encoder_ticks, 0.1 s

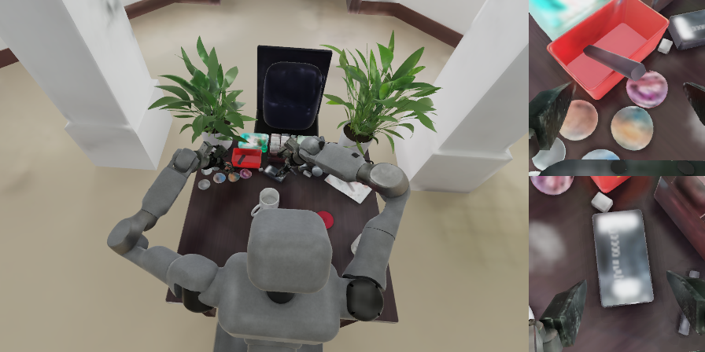R joints -140 -69 87 70 90 -38 -20, 625 8 63, 20 37 -91, 88 -48 0, 71. L joints 11 -34 18 -86 -44 39 35, 626 236 105, 51 -52 -68, -71 -71 1, 88. Camera -155 40 1245, 53 3 -85, 8 -100 1
457,1267,3038,2845,3066,1616,1817,71,2176,1662,2257,1075,1544,2492,2448,88

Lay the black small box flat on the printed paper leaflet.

423,1234,3036,2803,3062,1631,1818,70,2176,1662,2257,1075,1544,2492,2447,88
